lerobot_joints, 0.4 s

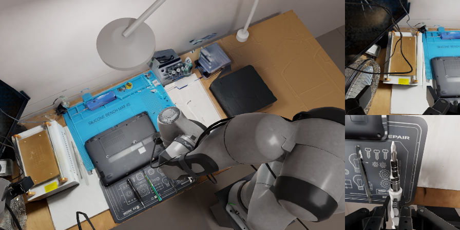R joints 40 -9 -8 -164 12 138 17, 217 -136 66, -32 -2 -95, 8 -100 -1, 18. L joints 5 -63 6 -162 0 125 8, 344 357 369, 45 -2 -89, -1 -100 2, 88. Camera 63 -7 1201, 30 -15 -94, -45 -89 0
{"right_j1.pos": 39.8, "right_j2.pos": -8.9, "right_j3.pos": -8.4, "right_j4.pos": -164.2, "right_j5.pos": 11.6, "right_j6.pos": 138.0, "right_j7.pos": 16.6, "right_grip.pos": 21, "left_j1.pos": 5.0, "left_j2.pos": -63.4, "left_j3.pos": 6.0, "left_j4.pos": -162.5, "left_j5.pos": 0.4, "left_j6.pos": 125.2, "left_j7.pos": 8.5, "left_grip.pos": 100}

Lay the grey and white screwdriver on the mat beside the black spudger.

{"right_j1.pos": 41.1, "right_j2.pos": -1.8, "right_j3.pos": -8.1, "right_j4.pos": -164.5, "right_j5.pos": 16.0, "right_j6.pos": 143.7, "right_j7.pos": 12.9, "right_grip.pos": 0, "left_j1.pos": 5.0, "left_j2.pos": -63.4, "left_j3.pos": 6.0, "left_j4.pos": -162.5, "left_j5.pos": 0.4, "left_j6.pos": 125.2, "left_j7.pos": 8.5, "left_grip.pos": 100}
